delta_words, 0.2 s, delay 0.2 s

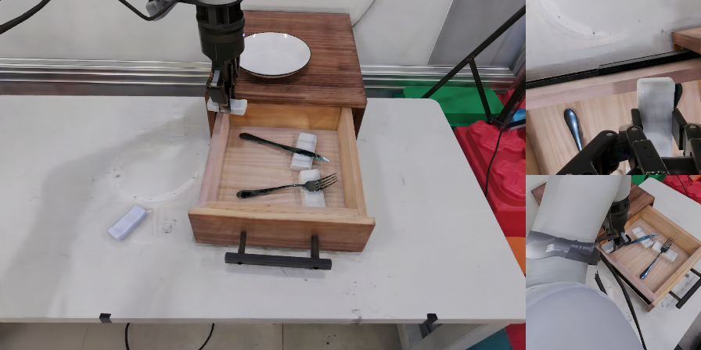R -63 450 561, 0 100 0, 21 0 98, 32. Camera 622, 1 77 64, 100 -1 0

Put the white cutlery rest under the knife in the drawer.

R right 44 down 41 near 15 ccw 6 close 32
